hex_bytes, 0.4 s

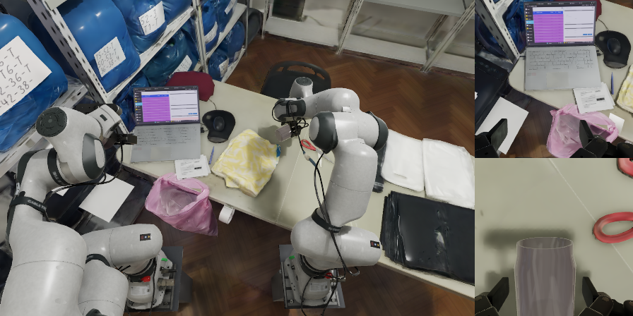R 281 1121 848, -2 100 1, 49 1 -87, 89. L -403 758 518, -1 89 46, 100 1 1, 89. Camera 1164, 1 86 52, 100 -1 0

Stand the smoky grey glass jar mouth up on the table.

85D80782B80248982100E800800800800800800000
